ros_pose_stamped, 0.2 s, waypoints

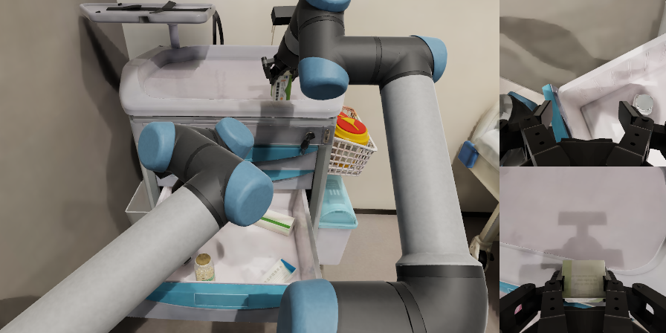R 652 -68 1018, 67 18 -72, 26 -97 0, 33. L 386 194 767, 1 57 -82, 89 -38 -26, 70. Camera -104 -12 1270, 83 3 -56, 3 -100 0
right_pose: {position: {x: 0.6521, y: -0.0678, z: 1.0175}, orientation: {x: -0.919, y: -0.121, z: -0.371, w: 0.049}}
right_gripper: {position: 0.0327}
left_pose: {position: {x: 0.3862, y: 0.1937, z: 0.7671}, orientation: {x: -0.816, y: -0.493, z: -0.159, w: 0.256}}
left_gripper: {position: 0.0700}

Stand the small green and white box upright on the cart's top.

right_pose: {position: {x: 0.6607, y: -0.0678, z: 1.0155}, orientation: {x: -0.919, y: -0.121, z: -0.371, w: 0.050}}
right_gripper: {position: 0.0002}
left_pose: {position: {x: 0.3896, y: 0.1814, z: 0.7575}, orientation: {x: -0.763, y: -0.554, z: -0.170, w: 0.286}}
